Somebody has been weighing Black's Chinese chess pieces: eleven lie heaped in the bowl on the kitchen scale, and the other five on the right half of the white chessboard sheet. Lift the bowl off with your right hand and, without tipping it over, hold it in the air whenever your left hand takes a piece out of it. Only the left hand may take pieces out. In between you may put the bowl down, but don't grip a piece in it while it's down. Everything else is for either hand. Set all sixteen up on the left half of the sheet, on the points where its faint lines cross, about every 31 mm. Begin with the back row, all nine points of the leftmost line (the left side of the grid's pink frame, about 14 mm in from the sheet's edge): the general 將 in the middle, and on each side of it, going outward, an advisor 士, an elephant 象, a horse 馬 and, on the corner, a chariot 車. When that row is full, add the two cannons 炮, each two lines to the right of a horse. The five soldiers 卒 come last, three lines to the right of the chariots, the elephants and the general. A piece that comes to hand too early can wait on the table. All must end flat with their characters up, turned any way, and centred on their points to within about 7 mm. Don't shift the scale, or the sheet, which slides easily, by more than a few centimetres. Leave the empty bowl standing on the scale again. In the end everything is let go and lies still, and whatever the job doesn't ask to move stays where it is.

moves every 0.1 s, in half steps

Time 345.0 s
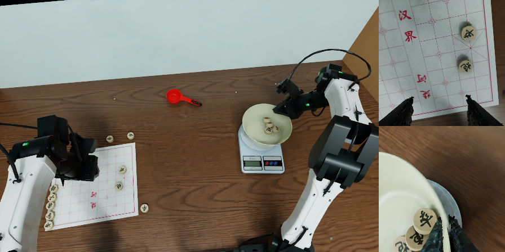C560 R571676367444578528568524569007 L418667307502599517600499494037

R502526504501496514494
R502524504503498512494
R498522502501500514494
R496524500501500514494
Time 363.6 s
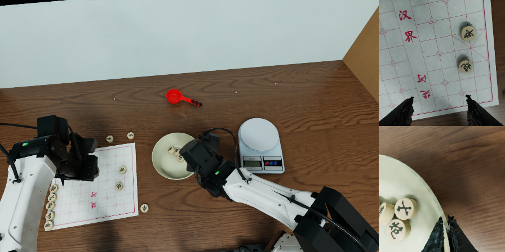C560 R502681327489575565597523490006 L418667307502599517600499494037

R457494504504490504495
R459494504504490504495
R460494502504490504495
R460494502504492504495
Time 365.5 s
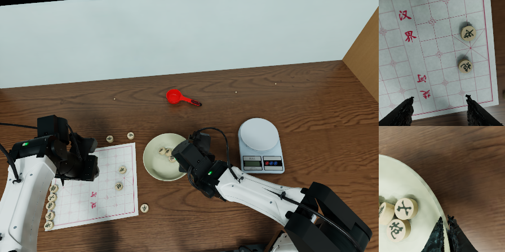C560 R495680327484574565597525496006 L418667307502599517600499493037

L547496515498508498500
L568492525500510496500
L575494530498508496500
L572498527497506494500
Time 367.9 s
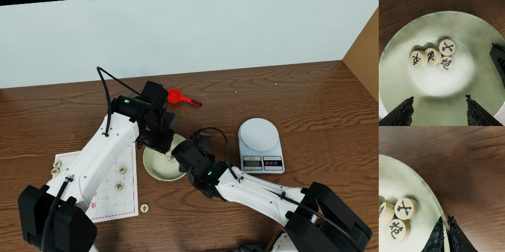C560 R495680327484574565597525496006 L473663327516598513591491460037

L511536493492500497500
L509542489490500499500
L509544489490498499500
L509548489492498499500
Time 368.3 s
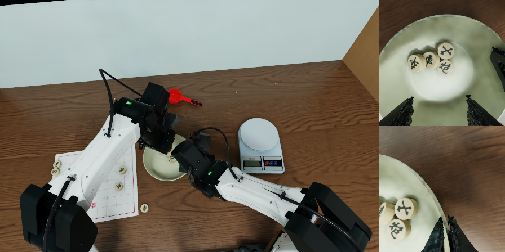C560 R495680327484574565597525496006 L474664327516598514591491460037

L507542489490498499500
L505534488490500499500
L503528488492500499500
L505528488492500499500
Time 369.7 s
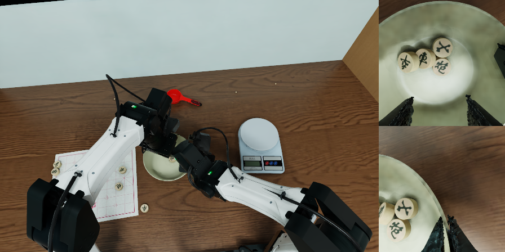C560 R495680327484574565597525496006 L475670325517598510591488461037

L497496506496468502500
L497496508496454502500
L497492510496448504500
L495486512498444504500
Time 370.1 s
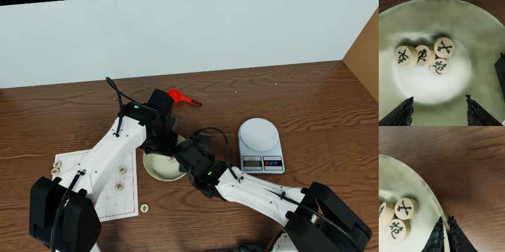C560 R495680327484574565597525496006 L475671325516598509597486480037

L492482517497442506500
L492478519499442506500
L492478521499442506500
L492478521501442506500
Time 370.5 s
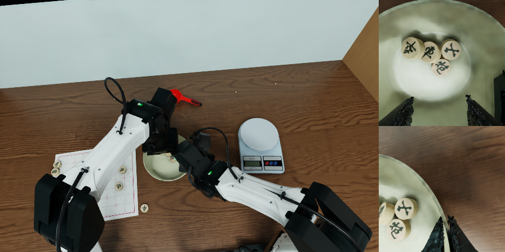C560 R495680327484574565597525496006 L475670326512599508599488508037

L492478521501442506500
L492480519501442506500
L492480519499442506500
L492480521499442506500
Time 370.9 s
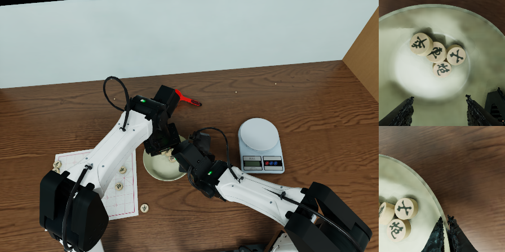C560 R495680327484574565597525496006 L475670326508599507594490531037

L492478521501442506500
L492480521501442508500
L490480519501442508500
L490482519501442508500
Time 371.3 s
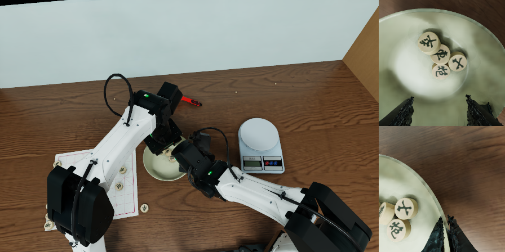C560 R495680327484574565597525496006 L475669328504600504580495559037

L490482519501442506500
L492482519501442506500
L492486519501442506500
L490492519501442508500
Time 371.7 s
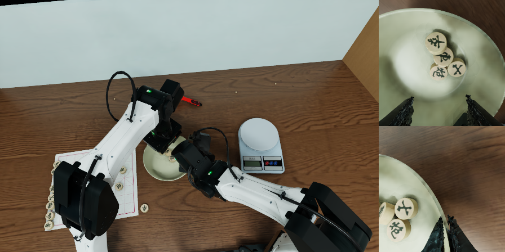C560 R495680327484574565597525496006 L475669329501600501561498579037

L490496517499442508500
L488502515501456508500
L490506515505472507500
L489506513505484507500
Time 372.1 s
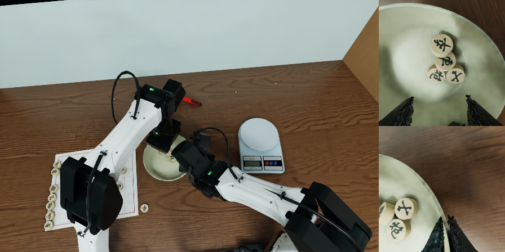C560 R495680327484574565597525496006 L475670329500600499545501589037

L487510511503490506500
L485516505501492506500
L485520505501494506500
L486520503501494508500
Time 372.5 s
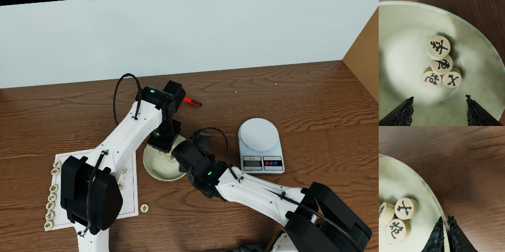C560 R495680327484574565597525496006 L475673330500600500541500591037

L486510503501496508500
L486506503501496508500
L485502505501498506500
L485502505501498506500
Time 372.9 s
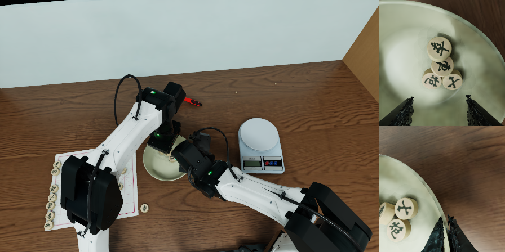C560 R495680327484574565597525496006 L475673330500600500540500592037

L485502505501500506500
L486502503501500506500
L488502503501500506500
L492502503
L494500501
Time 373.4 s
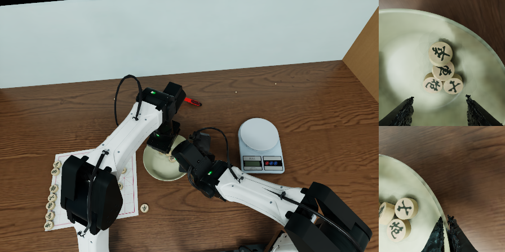C560 R495680327484574565597525496006 L474674330497600501540500592037

hold
hold
hold
hold
L490488497510510501500
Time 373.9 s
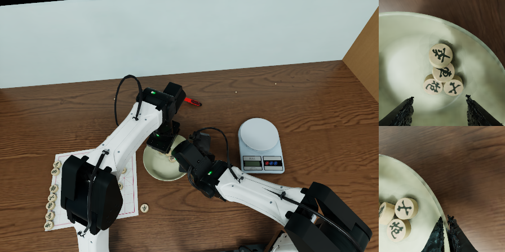C560 R495680327484574565597525496006 L474674330497600501540500592037

L481476494520518500500
L471456491528526501500
L470428495536532498500
L470436501538534498500
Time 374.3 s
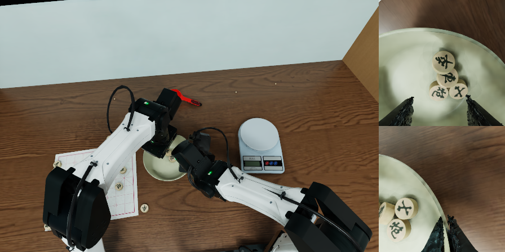C560 R495680327484574565597525496006 L471672329498599514551489585037

L466456501536534502500
L472482499522524502500
L482492500512514503500
L491494505508508501500
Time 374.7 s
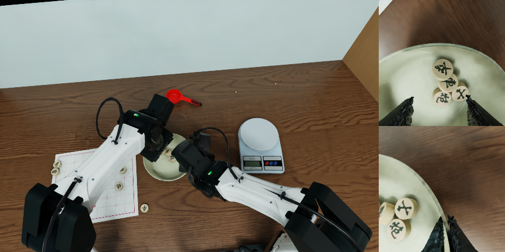C560 R495680327484574565597525496006 L468672329499597524560481578037

L495494508508504499500
L495494508506502499500
L495496506
L495494508
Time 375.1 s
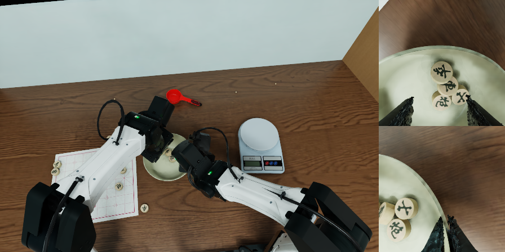C560 R495680327484574565597525496006 L468674329500597525561481577037

L495494506
L495490506
L493490505
L496490504
L496490504
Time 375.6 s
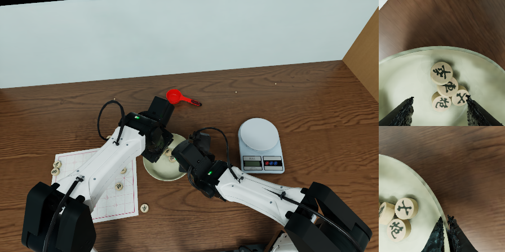C560 R495680327484574565597525496006 L468674329500597525561480577037

L496490504
L496490504
L498490504
L500490502
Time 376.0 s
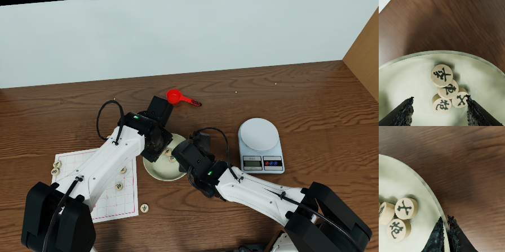C560 R495680327484574565597525496006 L468674330500597525561480577037

L500490502
L500492500
L500494500
hold
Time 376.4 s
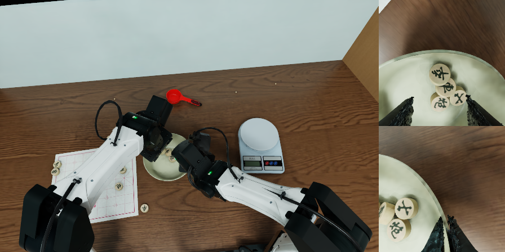C560 R495680327484574565597525496006 L468673330500596526561479576037

hold
hold
L502522504
L503540508
L502540504
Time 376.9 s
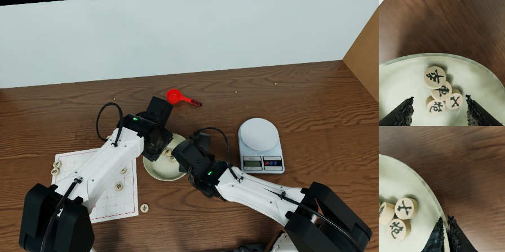C560 R495680327484574565597525496006 L468674331502596529561476576037

L500546500
L500550502494500503500
L500554500494500503500
L500550498492500503500
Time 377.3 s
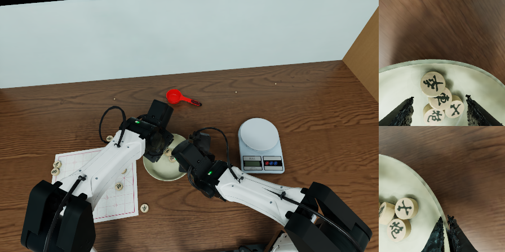C560 R495680327484574565597525496006 L469678332502595530561475575037

L500544496492500503500
L502540498492500503500
L502542498492500503500
L502542498492500503500
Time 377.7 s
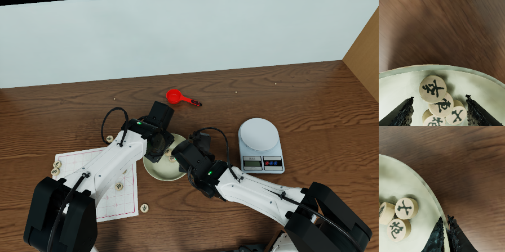C560 R495680327484574565597525496006 L469680333502595530561475575037

L502542498492500503500
L502542496492500503500
L502542496492500503500
L501538494492500503500
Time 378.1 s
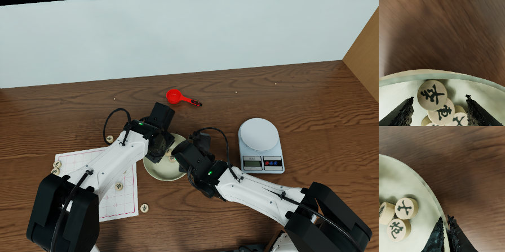C560 R495680327484574565597525496006 L469683333502595530561475575037

L501532494492500503500
L501528494494500503500
L500528496494500503500
L501528494494500503500
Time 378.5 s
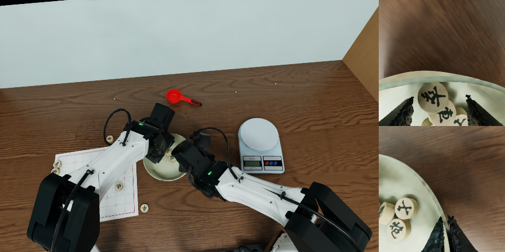C560 R495680327484574565597525496006 L469683333501595530561475576037

L503526494492500503500
L503522494494500503500
L502512496
L502502498
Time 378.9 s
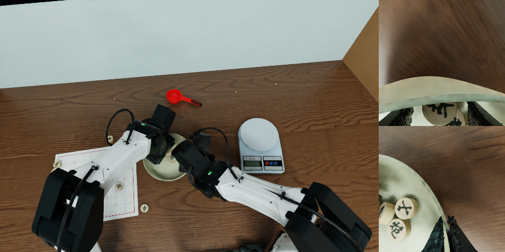C560 R495680327484574565597525496006 L469686333500596527561478576037

hold
hold
L502500500500500500495
L502500500500500500495
L500500500500500500495
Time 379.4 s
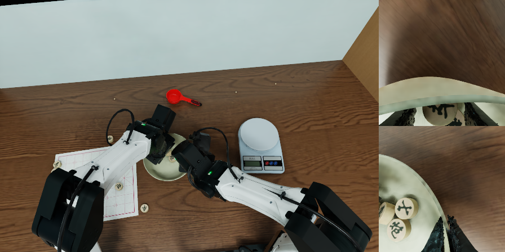C560 R495680327484574565597525496006 L468686333500596527561479576032

L500500500500500500495
L500500500500500500495
L500500500500500500495
L500500500500500500495
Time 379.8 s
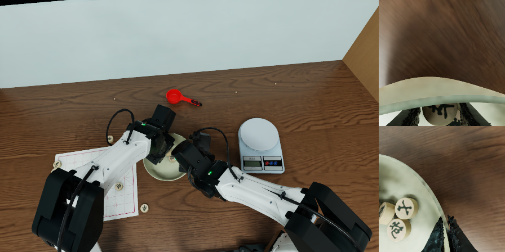C560 R495680327484574565597525496006 L468686333500596527561479576026

L500500500500500500495
L500500500500500500495
L500500500500500500495
L500500500500500500508
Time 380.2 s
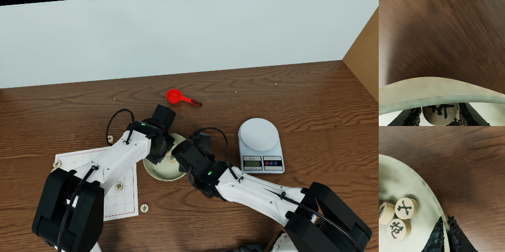C560 R495680327484574565597525496006 L468686333500596527561479576025

L500490500502500498500
L498482500
L498474498506500497500
L500466500509500495500
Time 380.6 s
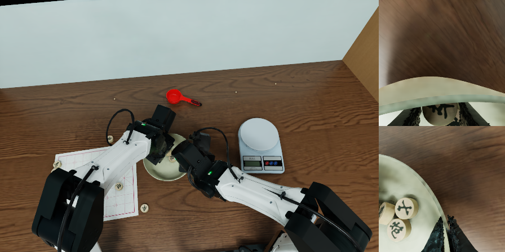C560 R495680327483574565597525496006 L468686333500596527561479576025

L498448498509500495500
L496434496509500495500
L498406496511502495500
L500380502513502493500
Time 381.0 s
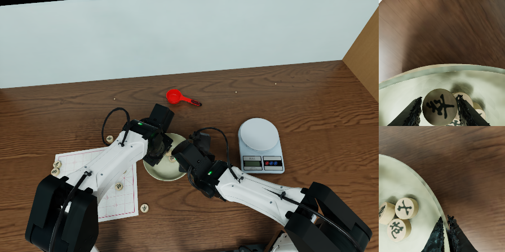C560 R495680327483574565597525496006 L467681329499597524561482577025

L486354515516502498500
L470344521520504500500
L443382530523506508500
L422420536525508515500
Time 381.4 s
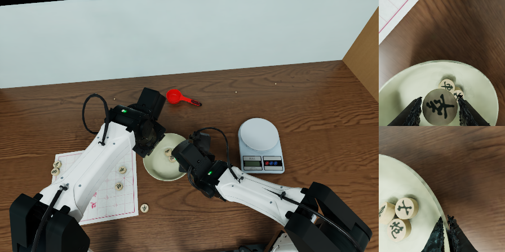C560 R495680327483574565597525496006 L461664331497596529562479576025

L412450533520510522500
L408472531517512526500
L410482531517514526500
L407494523515514528500
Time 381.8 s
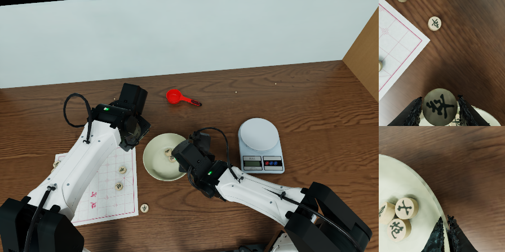C560 R495680327483574565597525496006 L450663336488593535566481573025

L408504519513514527500
L410508517515512528500
L410510517513512527500
L437500506510510521500
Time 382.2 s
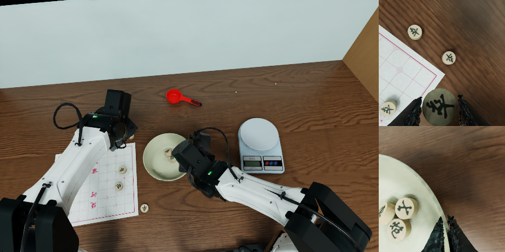C560 R495680327483574565597525496006 L435668340477588541571486569025

L437500508508510521500
L434504513512512521500
L418512516514510525500
L439506504508508521500
